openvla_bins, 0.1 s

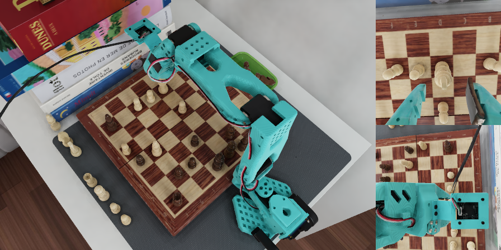R -41 -99 571, -27 11 95, 78 -56 29, 24. Camera 559, 1 -45 -89

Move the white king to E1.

127 128 130 128 128 128 58
